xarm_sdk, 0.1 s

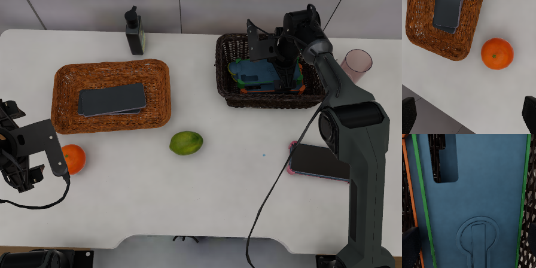R 505 -198 56, 10 3 -99, 99 10 10, 99. L 227 328 241, 41 5 -91, -85 -33 -40, 99. Camera 3 1 907, 35 0 -94, 2 -100 1
right.set_servo_cartesian([504.8, -198.1, 56.2, 174.3, -1.0, 95.6])
right.set_gripper_position(844)
left.set_servo_cartesian([227.3, 328.2, 241.2, -156.1, -5.7, -71.3])
left.set_gripper_position(844)

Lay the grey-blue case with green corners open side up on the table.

right.set_servo_cartesian([504.8, -200.3, 53.6, 174.7, -0.7, 95.4])
right.set_gripper_position(848)
left.set_servo_cartesian([227.3, 328.3, 241.1, -156.1, -5.7, -71.3])
left.set_gripper_position(849)
